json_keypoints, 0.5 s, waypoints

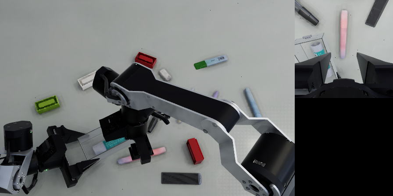R 255 -1 77, -16 5 -99, -96 -24 14, 54. L 276 122 24, 34 -78 -52, 92 40 0, 72. Camera 31 -16 719, 49 -3 -87, -7 -100 0
{"right": {"points": [273.6, -6.5, 195.2, 290.4, 8.2, 71.7, 219.5, -9.4, 82.0]}, "left": {"points": [234.4, 215.7, 86.5, 317.7, 140.5, 24.0, 233.7, 103.6, 23.8]}}

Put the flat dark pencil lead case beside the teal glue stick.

{"right": {"points": [188.5, -108.5, 174.7, 222.8, -111.9, 53.8, 148.7, -106.0, 55.5]}, "left": {"points": [234.4, 215.8, 86.6, 313.6, 138.8, 24.1, 237.9, 105.5, 23.8]}}
